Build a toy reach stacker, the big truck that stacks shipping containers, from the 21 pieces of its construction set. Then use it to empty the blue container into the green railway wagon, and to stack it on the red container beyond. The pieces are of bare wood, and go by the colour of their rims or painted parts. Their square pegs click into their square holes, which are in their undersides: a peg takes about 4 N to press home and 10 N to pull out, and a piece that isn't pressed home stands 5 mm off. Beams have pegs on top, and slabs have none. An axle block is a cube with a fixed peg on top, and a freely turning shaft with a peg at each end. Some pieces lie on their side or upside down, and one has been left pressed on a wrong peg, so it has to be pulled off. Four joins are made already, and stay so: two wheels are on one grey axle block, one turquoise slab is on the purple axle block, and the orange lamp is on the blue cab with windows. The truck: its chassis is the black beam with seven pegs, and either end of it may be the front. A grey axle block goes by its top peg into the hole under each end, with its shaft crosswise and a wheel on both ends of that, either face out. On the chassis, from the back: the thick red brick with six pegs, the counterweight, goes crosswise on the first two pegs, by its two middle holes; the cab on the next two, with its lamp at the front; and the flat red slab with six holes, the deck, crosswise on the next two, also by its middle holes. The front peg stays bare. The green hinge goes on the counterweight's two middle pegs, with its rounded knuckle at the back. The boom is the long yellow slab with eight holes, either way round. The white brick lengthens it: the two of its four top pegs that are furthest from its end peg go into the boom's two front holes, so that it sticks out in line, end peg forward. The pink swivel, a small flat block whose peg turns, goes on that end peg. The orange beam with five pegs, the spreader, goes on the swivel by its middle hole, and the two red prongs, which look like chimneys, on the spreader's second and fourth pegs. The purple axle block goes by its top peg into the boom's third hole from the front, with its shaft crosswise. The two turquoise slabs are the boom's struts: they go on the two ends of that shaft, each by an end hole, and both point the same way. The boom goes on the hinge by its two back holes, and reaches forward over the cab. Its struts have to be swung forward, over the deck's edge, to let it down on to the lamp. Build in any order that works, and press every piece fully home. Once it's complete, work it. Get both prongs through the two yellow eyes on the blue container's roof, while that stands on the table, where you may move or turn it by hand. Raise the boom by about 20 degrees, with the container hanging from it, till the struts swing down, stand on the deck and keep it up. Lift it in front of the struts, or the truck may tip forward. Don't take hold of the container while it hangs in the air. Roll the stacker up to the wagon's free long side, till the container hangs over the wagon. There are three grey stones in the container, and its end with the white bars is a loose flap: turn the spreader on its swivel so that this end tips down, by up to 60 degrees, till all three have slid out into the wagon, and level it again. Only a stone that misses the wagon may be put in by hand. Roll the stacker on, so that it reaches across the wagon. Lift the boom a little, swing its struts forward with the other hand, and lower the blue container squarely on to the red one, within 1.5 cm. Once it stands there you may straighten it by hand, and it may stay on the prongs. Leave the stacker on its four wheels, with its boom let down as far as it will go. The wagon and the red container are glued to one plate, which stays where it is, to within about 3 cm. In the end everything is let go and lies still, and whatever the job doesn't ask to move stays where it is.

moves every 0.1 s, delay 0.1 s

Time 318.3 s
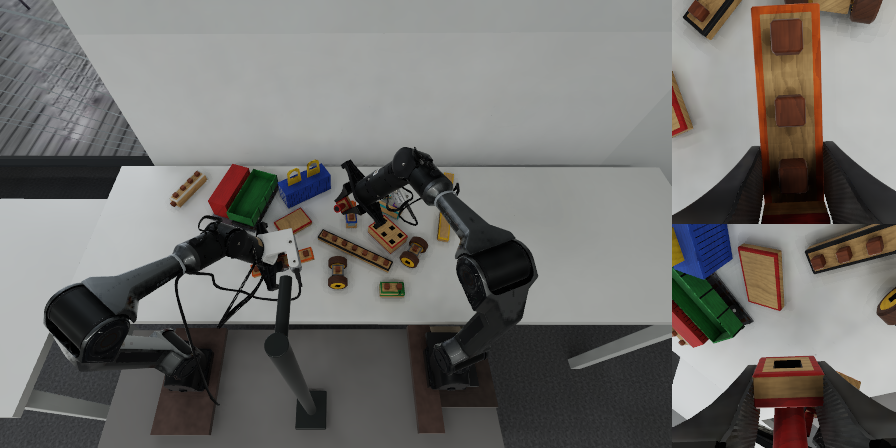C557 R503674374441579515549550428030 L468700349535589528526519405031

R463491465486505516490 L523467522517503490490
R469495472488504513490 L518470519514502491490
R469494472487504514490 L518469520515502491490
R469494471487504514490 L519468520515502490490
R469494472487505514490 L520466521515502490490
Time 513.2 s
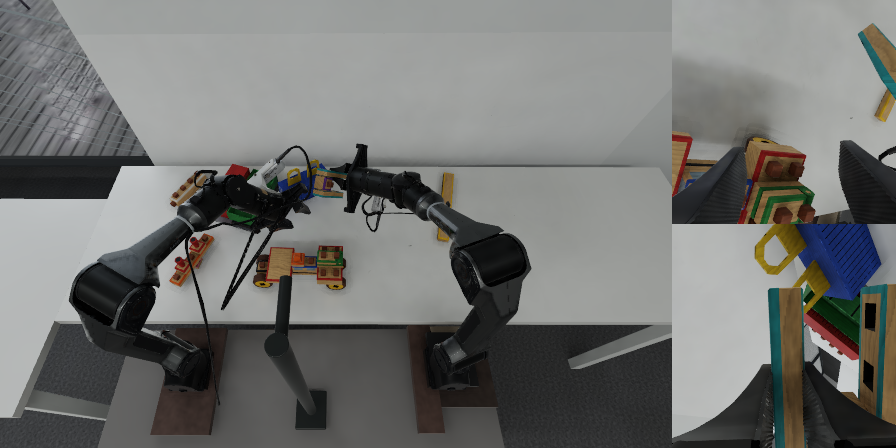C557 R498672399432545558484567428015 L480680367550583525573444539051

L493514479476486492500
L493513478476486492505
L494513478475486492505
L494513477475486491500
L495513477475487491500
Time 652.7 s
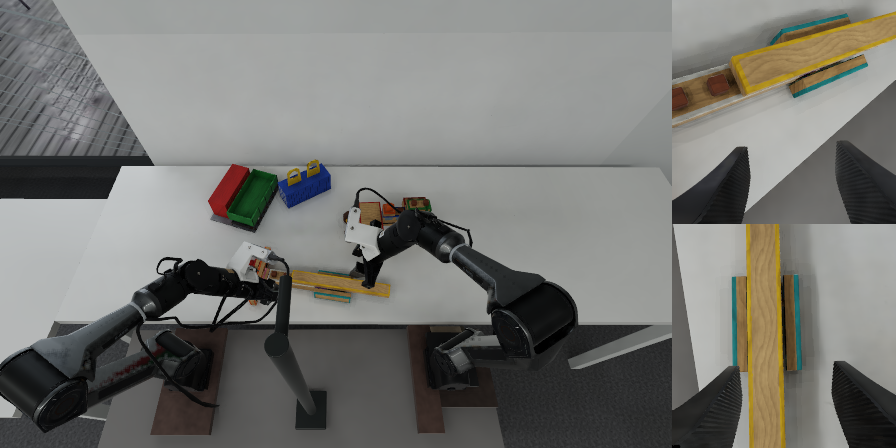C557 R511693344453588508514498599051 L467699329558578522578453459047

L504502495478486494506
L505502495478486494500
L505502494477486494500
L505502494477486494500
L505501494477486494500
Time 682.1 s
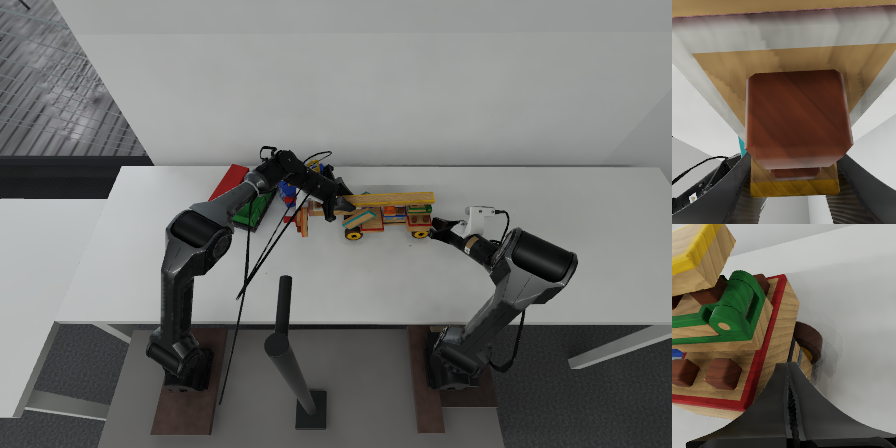C557 R568703385458545579589536527000 L514690388573568502497500600031

L496499501
L496499499
L496499497
L498499496
L499499496
L501499497
L502499497
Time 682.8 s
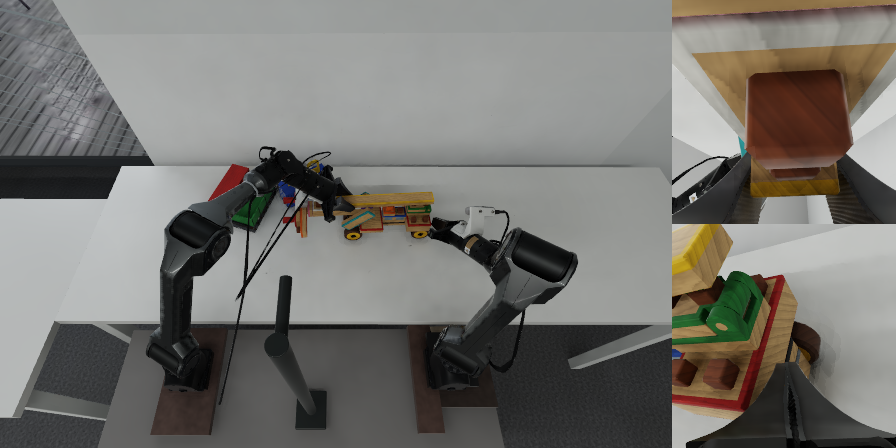C557 R568703385458545579589536527000 L513690388573568502496500600031

L503499498
L504499498
L504499499
L504499501
L502499503
L500499503
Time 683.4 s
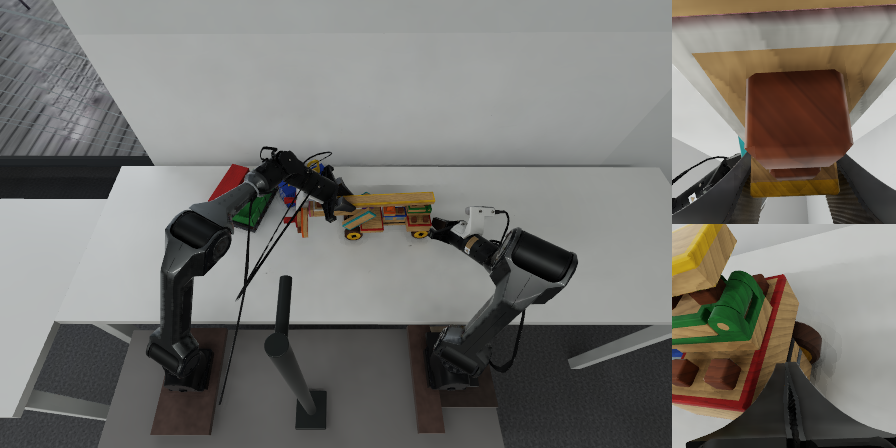C557 R568703385458545579589536527000 L514689388573568503497500600031

L498499501
L497499499
L497499499
L497500499
L498500499
L497499499
L497499499
L497499499
L498500498
L499500498
L499499499
hold
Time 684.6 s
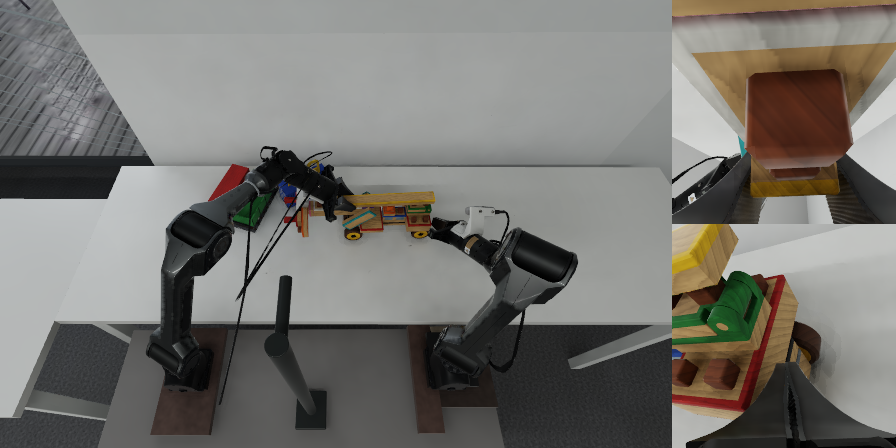C557 R568703385458545579589536527000 L514689388573568502496500600031

hold
L500501499500501497490
L501502499500501493490
L501502500500501493490
L502499501501500495490
L503496502501499497490
L504496501
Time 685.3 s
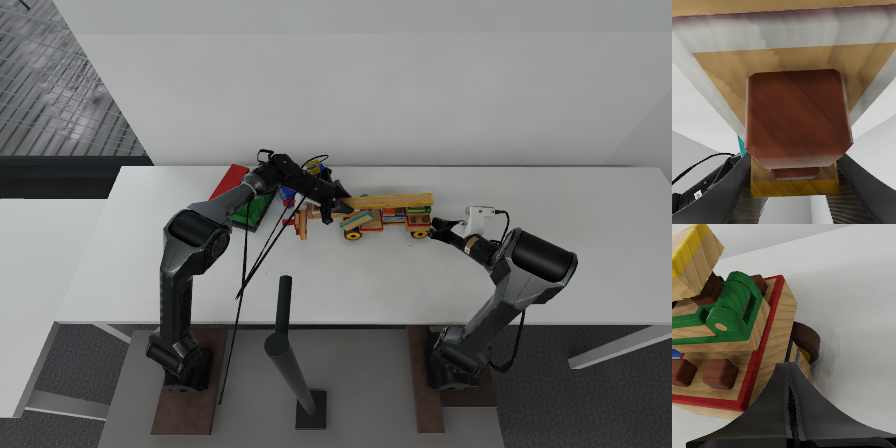C557 R568703385458545579589536527000 L513691387576565501498501600031

L504495501
L504495502
L503495501
L503496501
L503496500
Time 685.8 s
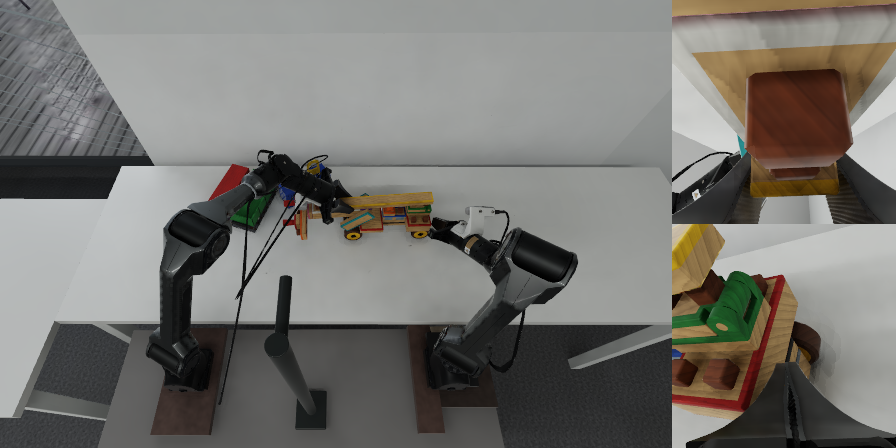C557 R568703385458545579589536527000 L513691388576565502497501600031

L502497500
L502498499
L501498500
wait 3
L500498500500501501490
L499498499500502503490
L499499499500502503490
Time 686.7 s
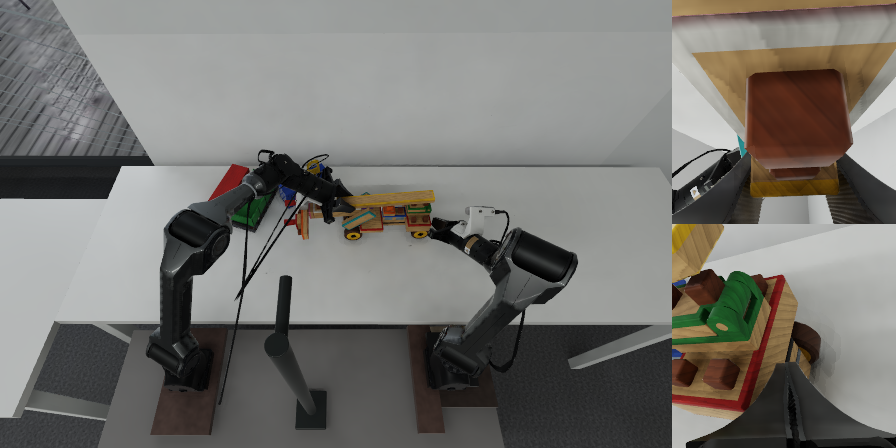C557 R568703385458545579589536527000 L514690388577564502497500600031

L498502498
L498503499499501503490
L498502499499501504490
L498502499499501505490
L498504499499500505490
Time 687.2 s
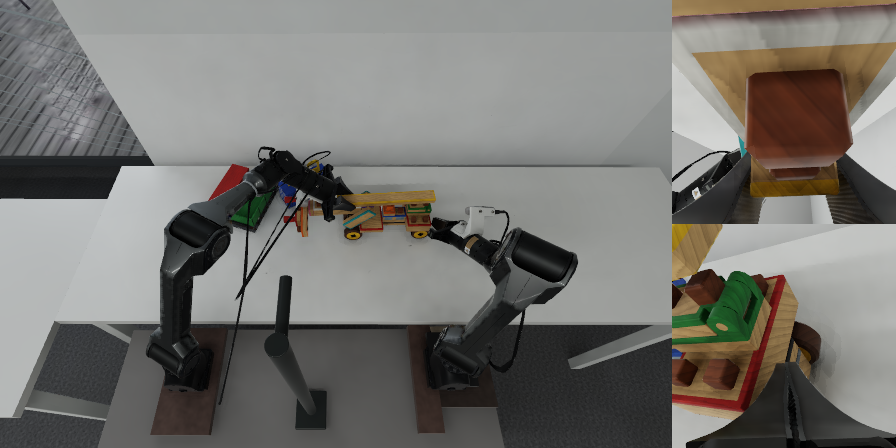C557 R568703385458545579589536527000 L514688388575567502498499600031

L498505499499500504490
L498506499499500503490
L497506499
L497505499
L498505500
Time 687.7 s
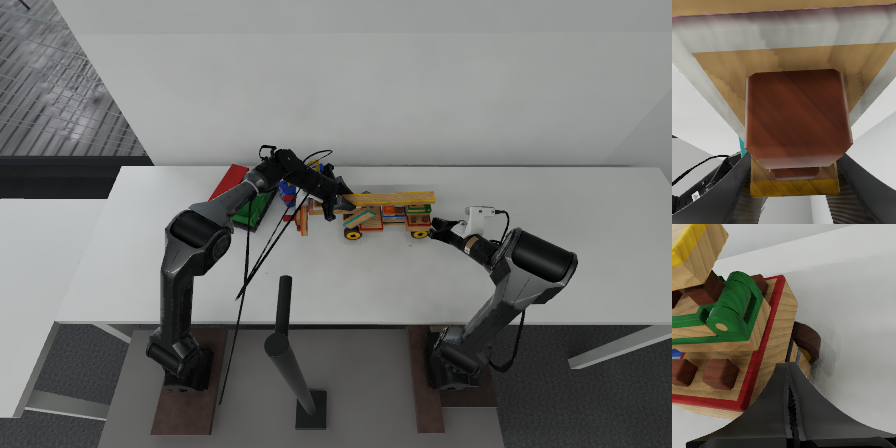C557 R568703385458545579589536527000 L513689388573568502498499600031

L498504500
L499503500
L500502500
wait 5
L500502502500500498490
L500502503500500495490
L500501502500501497490
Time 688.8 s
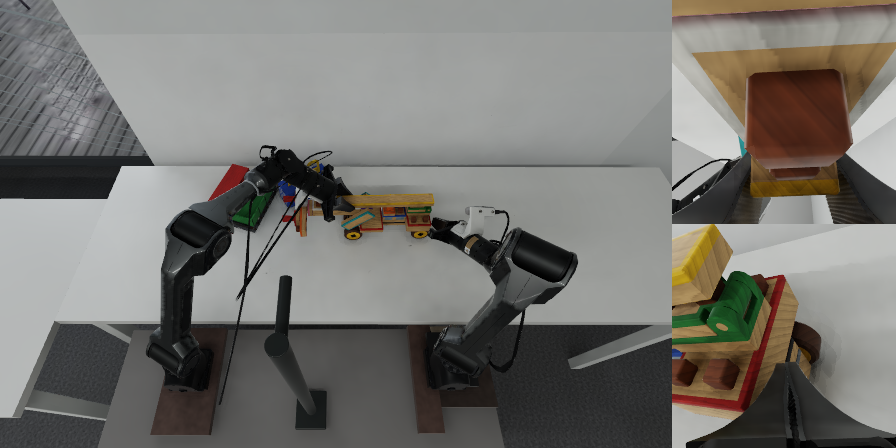C557 R568703385458545579589536527000 L513690388573568501499500600031

L500500500
L498498500500500501490
L496497501500500502490
L496497501
L498498499500499501490
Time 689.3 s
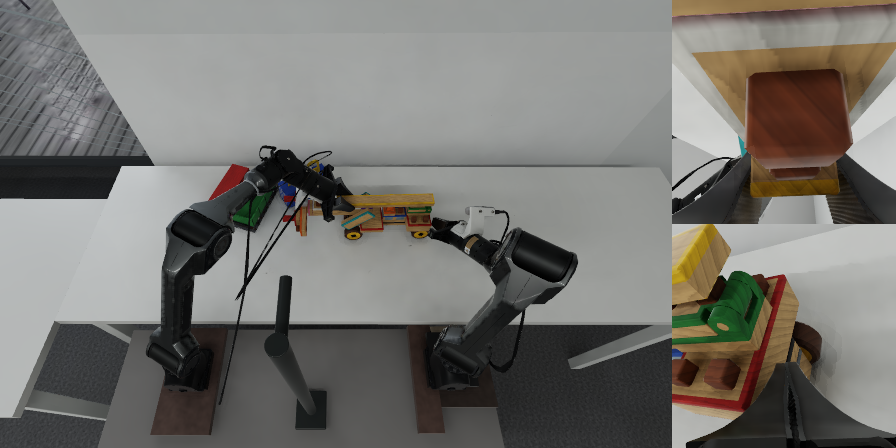C557 R568703385458545579589536527000 L513690388573568501500500600031

hold
L500500499
L501499499
L502499499
L502499499
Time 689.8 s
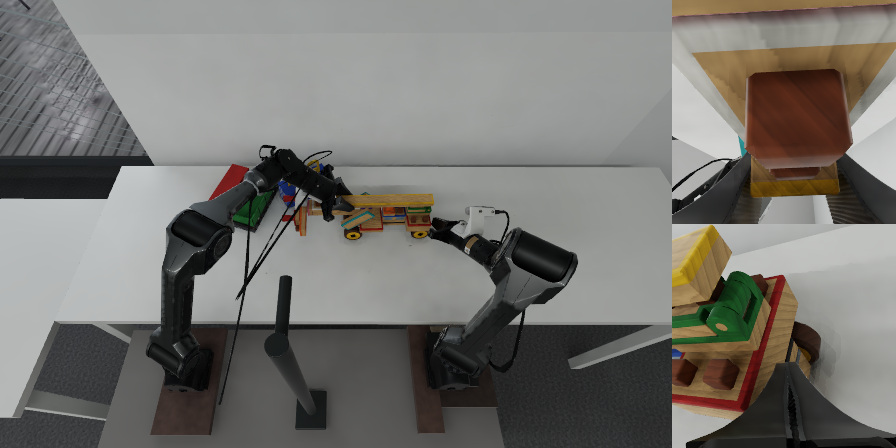C557 R568703385458545579589536527000 L513690388572569501499500600031

L503498499
L502498500
L501498501
L501498502
L500498502
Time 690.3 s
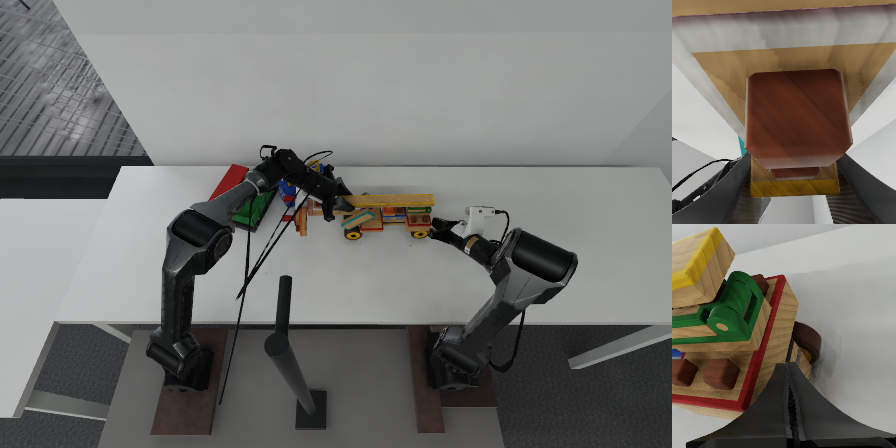C557 R568703385458545579589536527000 L513690388572569500499500600031

L499498501
L497498500
L497498500
L497498500
L498498500
L500498501
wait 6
R512496496500502496500
R524491492500504492500
R533492504500508486500
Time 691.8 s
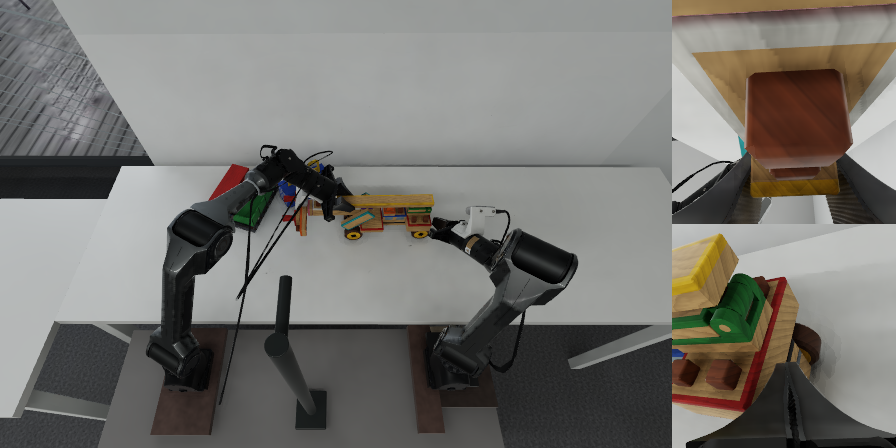C557 R570702384460545580591532527000 L513690388572569500499500600031

R536496517500511483500
R528498518500509486500
R530495523500510485500
R532491527500512483500
R527492522500510486500
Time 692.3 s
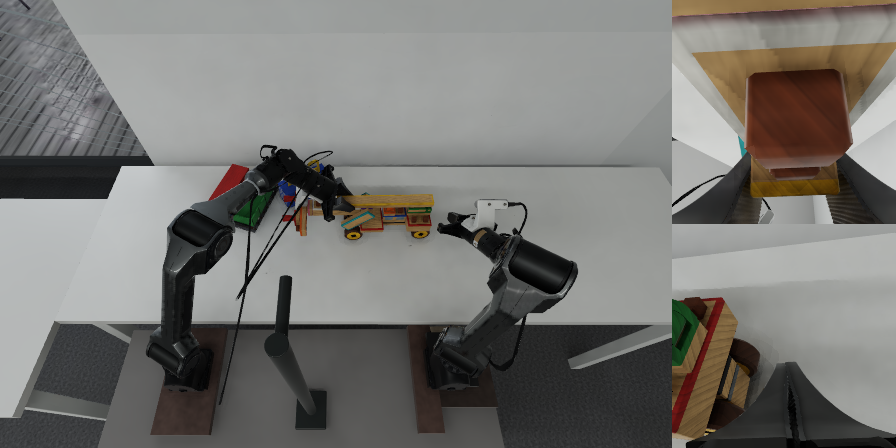C557 R582701390479553582598513516000 L513690388572569500499500600031

R529488522500512485500
R532484525499513484500
R526486520499511487500
R525482519497513487500
R525478520496515486500
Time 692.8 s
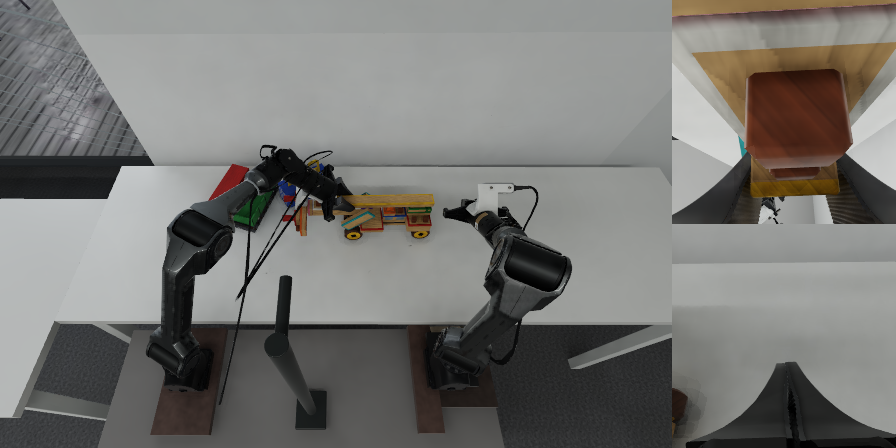C557 R591698398500557582600496503000 L513690388572569500499500600031

R519472520491517485500
R511469517488517487500
R496472507485514493500
R492480500488509497500
R480483494485505501500
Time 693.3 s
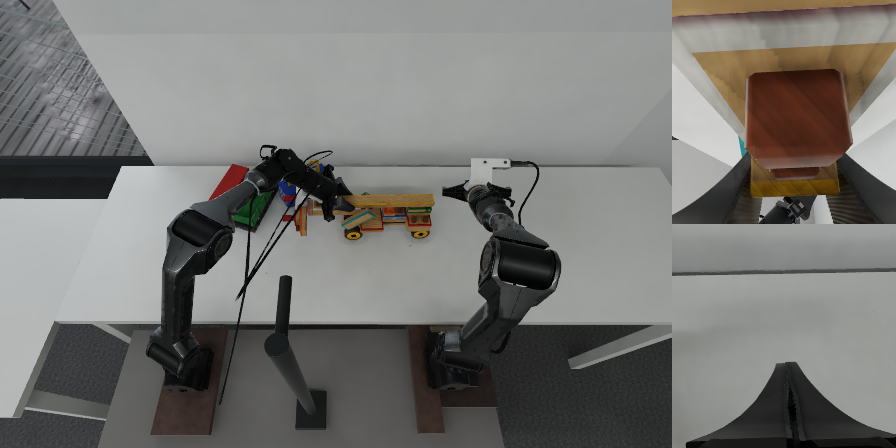C557 R593690404523567571597481486000 L513690388572569500499500600031

R480486494487502501500
R473485492487499501500
R468484489488496502500
R464485487487495503500
R462485485487493504500
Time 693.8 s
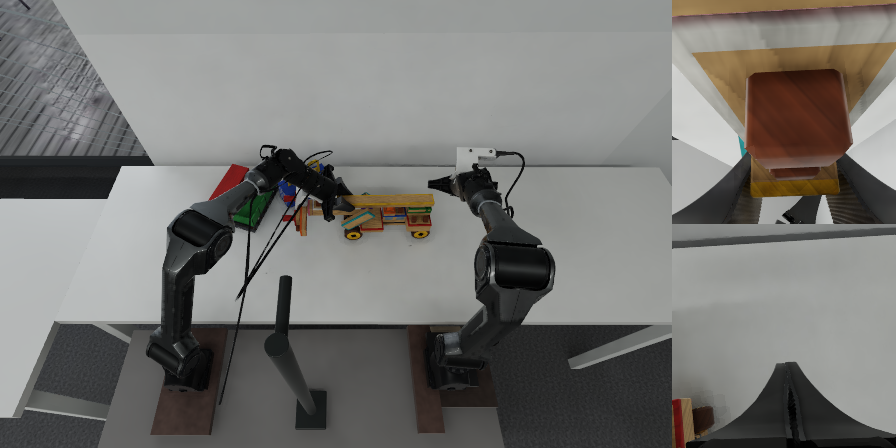C557 R580688401517580557598486490000 L513690388572569500499500600031

R461485484487492504500
R461485482488491505500
R476488486491493502500
R476490484492492502500
R472490482491491503500
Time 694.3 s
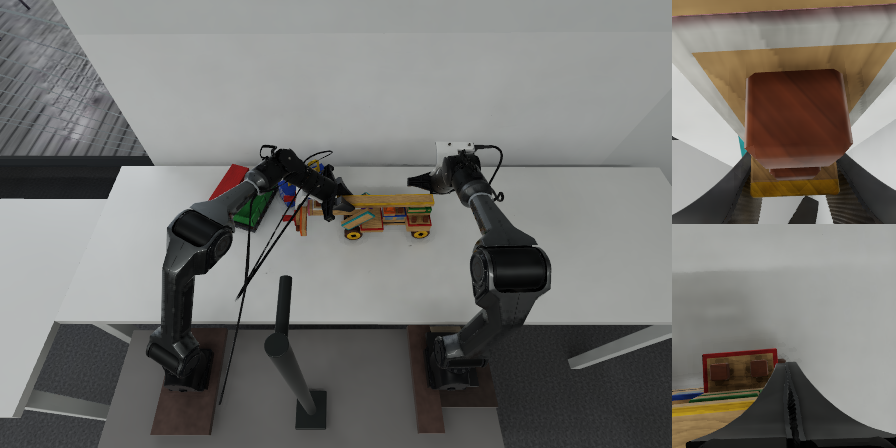C557 R565684396505588547600494501000 L513690388572569500499500600031

R472490481491491503500
R482498486493494501500
R493507491496496499500
R500513492496498498500 L500502500
R502517491494498498500 L500503500
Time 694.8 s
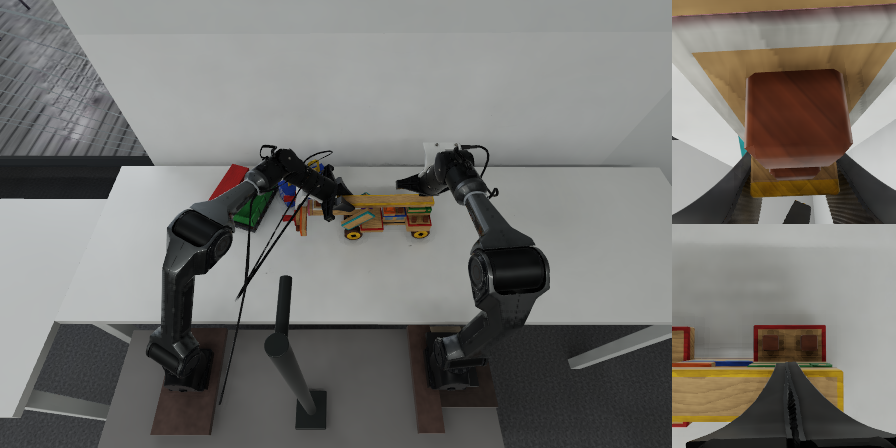C557 R557685393498591542600499508000 L513690388572569500499500600031

R503523489492499498500 L500504500
R504529488490499497500 L500504499
R504530486489499497500 L500504500500500501490
R504534482486499497500 L500504500
R504532482486499497500 L500503500
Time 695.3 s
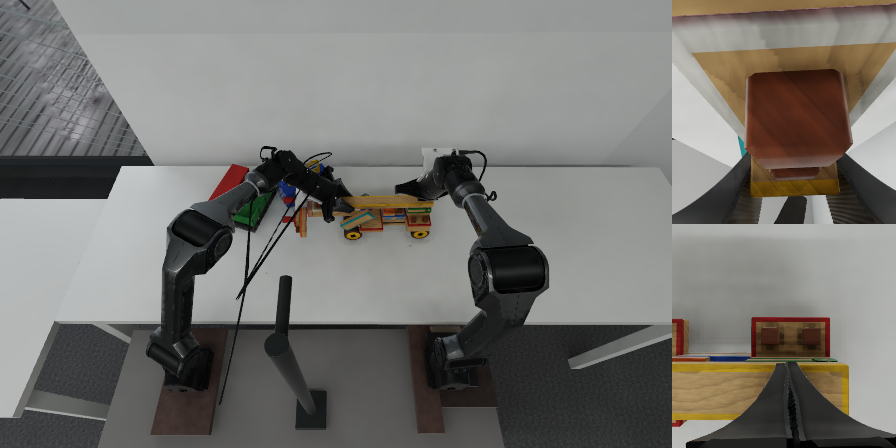C557 R557688392497591541600499508000 L513691388572569500499501600031

R504531483487499497500 L501502500
R504530483487499497500 L501502500
R505529483487499497500
R504518488491499497500
R503508493496499497500
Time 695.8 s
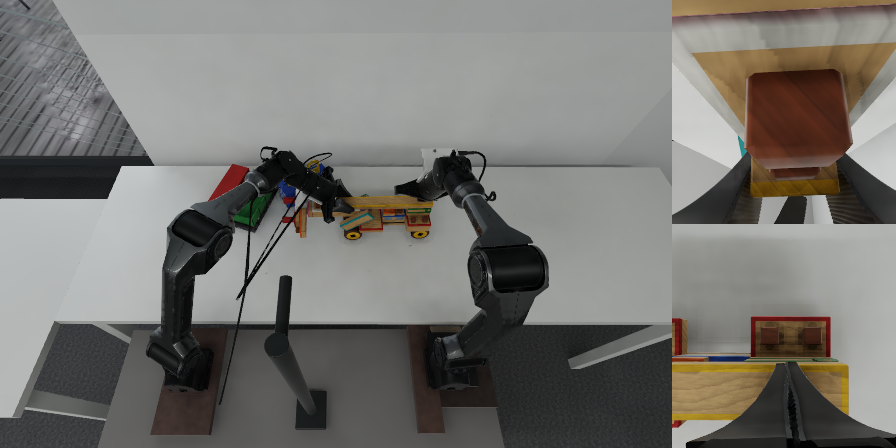C557 R556688392497591540600500508000 L513691388572569501499500600031

R503509493495499497500
R504503496498499498500
R504496499500499498500
R504498498
R503495497498499498500 L500503499
R503491496498499498500 L500503499
R503489496498499498500 L499503499
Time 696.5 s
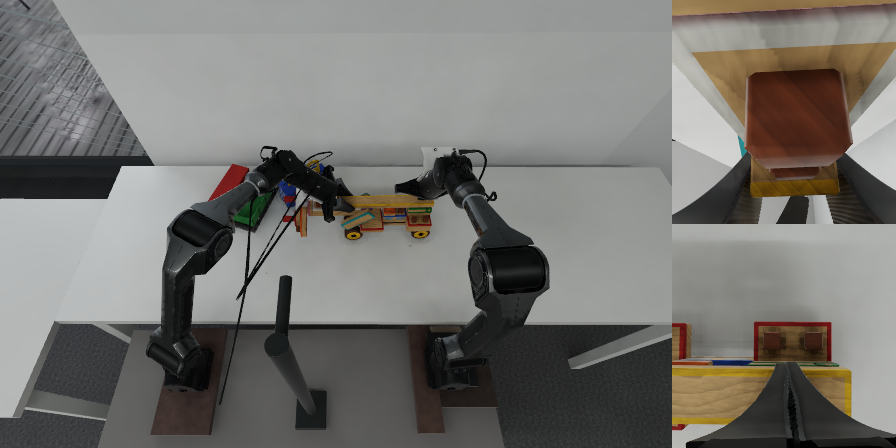C557 R556686393497591542600499509000 L513691388572569501499499600031

R503488495498499497500 L499503499
R503487495497499497500 L499503499
R503487494498499498500 L499503499
R504486494498500498500 L499502500
R504487494498499498500 L499502499
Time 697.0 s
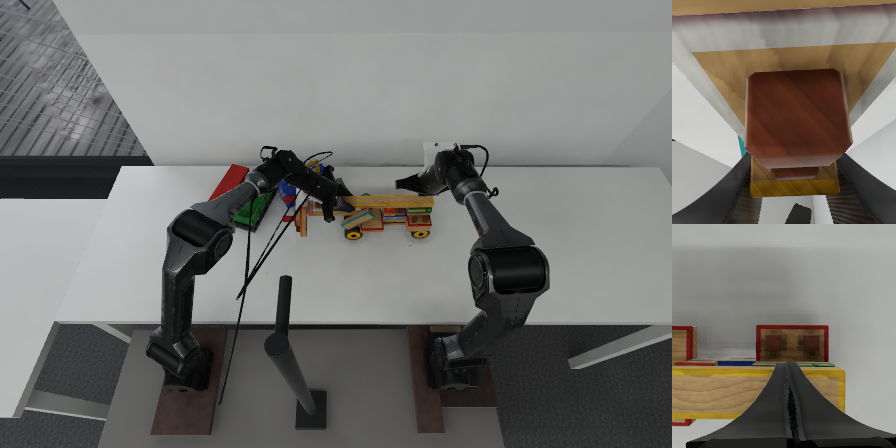C557 R556683393497591542600499509000 L513691388572569501499499600031

R504489494498499498500 L499502499
R504492494498499498500 L500502499
R503494494498499497500 L500502500
R503495495498499498500
R504495495
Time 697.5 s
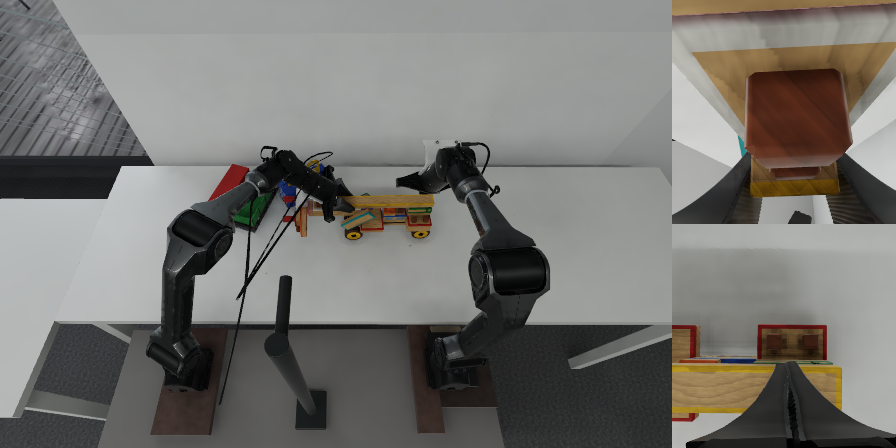C557 R556682393497591542600499509000 L513691388572569501499500600031

R504495495
R503496496
R502497497
R502499499
R502500500
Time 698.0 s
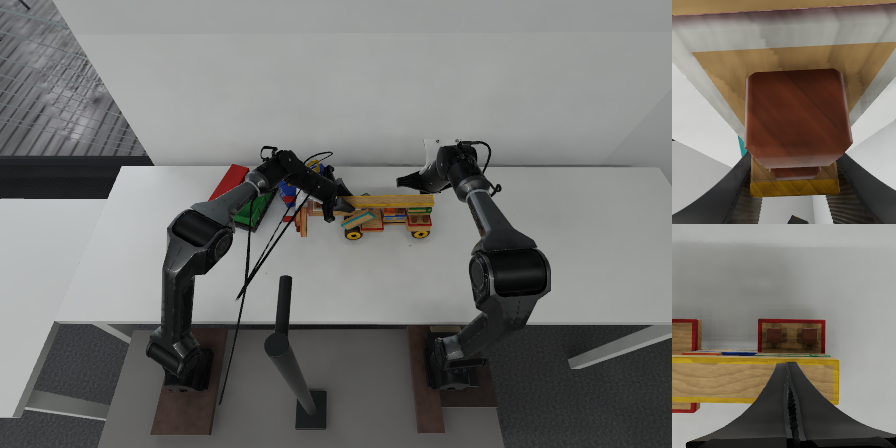C557 R557680392497592540600499510000 L513691388572569501499500600031

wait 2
R502507500
R502513500
R501519501
R501522501
R502523499498501499500
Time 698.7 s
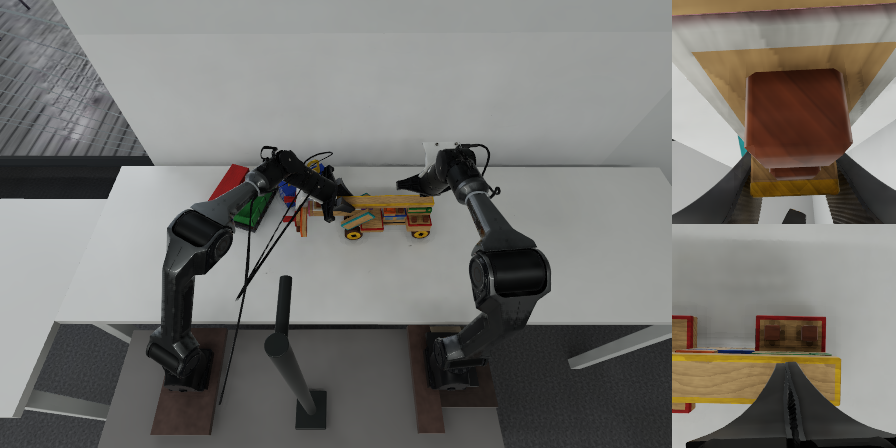C557 R557684391497591540599498510000 L513691388572569501499500600031

R502525497496501499500
R502531493493501499500
R501536491490501499500
R501537488489501499500
R501542484486501499500
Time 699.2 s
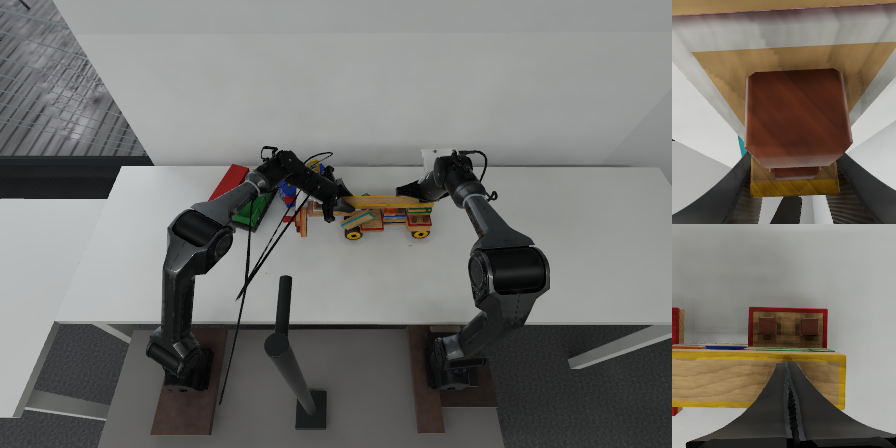C557 R557688390498592538599497510000 L513691388572569501499500600031

R501539485487501499500 L500498500
R501536485488501499500 L500496500
R501536485488501499500 L500497500
R501536485488501499500 L500497500
R500524492493501500500 L500497500
R500513498497501500500 L500497500
R500513498497501500500 L500497500
R500506501500501501500 L500497500
R499499504503501501500 L500498500
R499499505503501501500 L500498500
R500495503 L500498501
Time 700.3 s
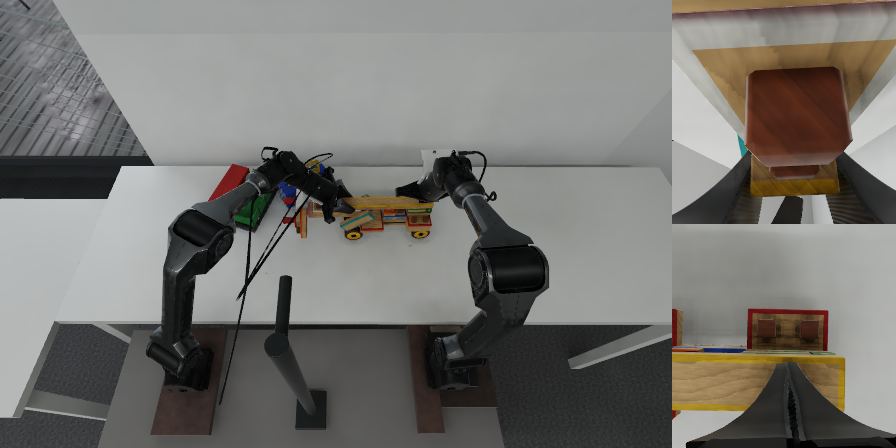C557 R557688391498592539599497510000 L513692388572569500499501600031

R500491501 L500498501
R500489501 L500498501
R500488500
R500490499
R500491499
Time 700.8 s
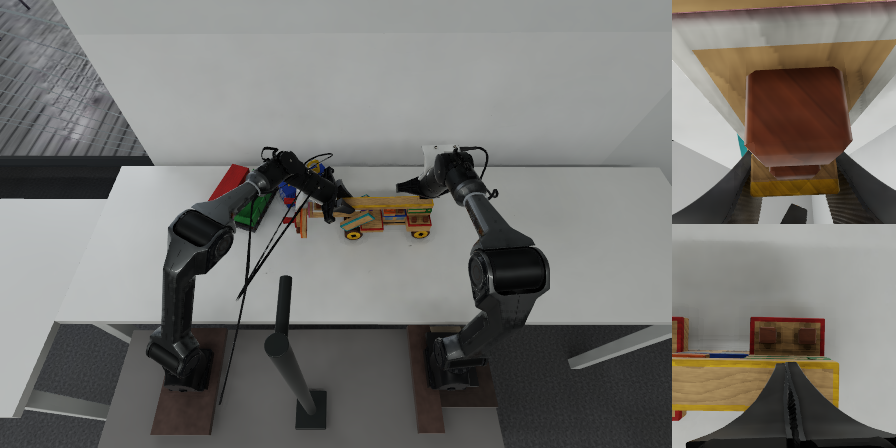C557 R557684392498591540599497510000 L513692388572569500499501600031

R500491499
R500491499
R500493499
R500497499
hold
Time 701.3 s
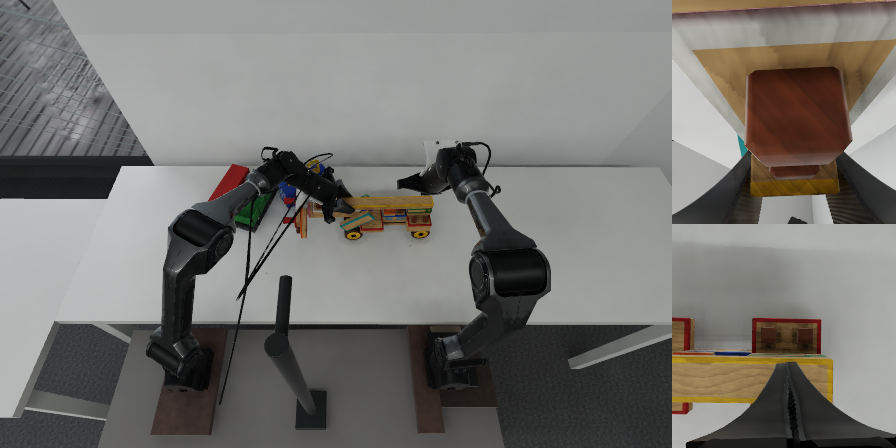C557 R557681392498591540599497510000 L513692388572569500499501600031

hold
hold
R500509488501502501540 L501499500500500500521
R500518476503503501540 L501499500500500500521
R500522472504504501540 L500499500500500500517
R499525472505503500540 L500503499
